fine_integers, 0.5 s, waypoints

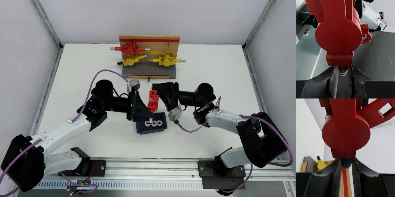R 266 -8 251, 6 99 10, 13 -10 99, 17. L 135 7 267, -6 -99 -9, 8 -10 99, 17. Camera -174 16 938, 50 0 -87, 1 -100 0
26603,-822,25148,-1984,-20649,-22811,1680,13539,662,26749,16633,178,-1119,1685

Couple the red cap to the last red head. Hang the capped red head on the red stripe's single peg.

26573,-779,25584,-1393,-20897,-23041,0,13616,702,27007,16611,529,-1446,0
